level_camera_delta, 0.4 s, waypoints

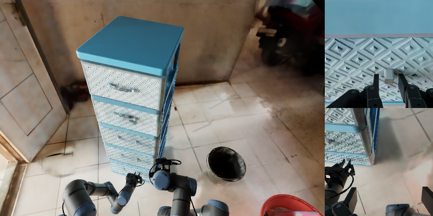R 76 1039 459, 7 88 47, 99 -1 -14, 88. L -95 1465 649, 21 55 81, 97 -1 -24, 30. Camera 1601, 6 72 70, 100 -8 0

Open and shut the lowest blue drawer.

L501500504500500500470
